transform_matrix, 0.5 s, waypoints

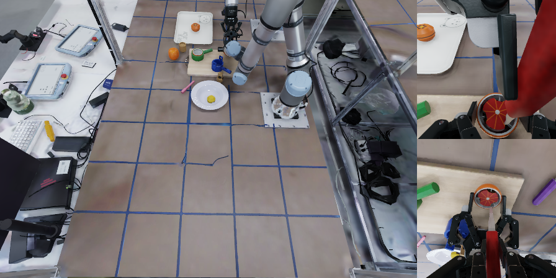R 309 -69 147, -7 58 -81, -99 -13 -1, 18. L 317 -81 48, 1 -77 -64, -100 -1 0, 58. Camera 462 1122 1000, -2 -48 -88, -100 -1 3
right matrix: 0.111 -0.992 -0.065 0.309 -0.806 -0.128 0.577 -0.069 -0.581 -0.011 -0.814 0.147; gripper: 0.018
left matrix: 0.007 -1.000 0.006 0.317 -0.643 -0.010 -0.766 -0.081 0.766 0.002 -0.643 0.048; gripper: 0.058

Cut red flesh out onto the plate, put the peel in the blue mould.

right matrix: 0.107 -0.992 -0.071 0.307 -0.787 -0.128 0.603 -0.069 -0.607 -0.009 -0.794 0.145; gripper: 0.000
left matrix: 0.003 -1.000 0.004 0.317 -0.642 -0.005 -0.766 -0.081 0.766 0.000 -0.642 0.049; gripper: 0.018
